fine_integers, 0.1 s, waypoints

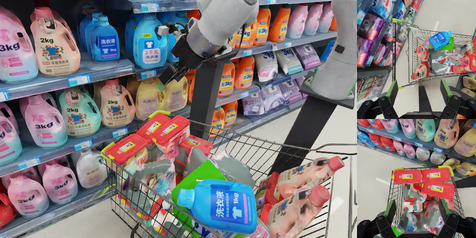R 523 -174 1095, 7 -53 -84, -100 -1 -7, 88. L 349 342 1405, 48 0 -88, 2 -100 2, 88. Camera 1058 193 1454, -68 -40 -61, -56 83 8
52327,-17430,109487,19214,-19351,6267,8760,34947,34217,140467,30330,440,7750,8751

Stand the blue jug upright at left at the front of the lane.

57732,-12074,104803,20744,-18690,5601,8760,34946,34217,140467,30330,440,7751,8760
